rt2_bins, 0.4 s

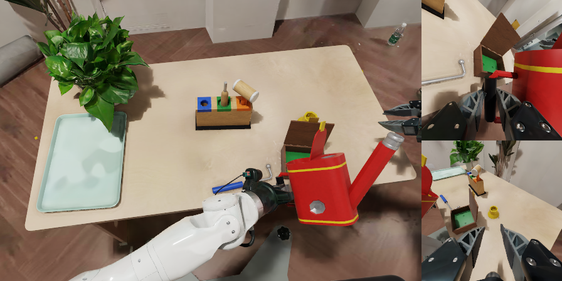R 461 -447 191, 46 62 -64, 80 -60 -1, 30. L 329 -155 86, 42 -72 -55, -25 -67 69, 19. Camera 93 63 817, 48 -4 -88, -8 -100 0

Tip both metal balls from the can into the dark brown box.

0 128 128 128 128 128 128 160 117 71 97 113 170 99 255
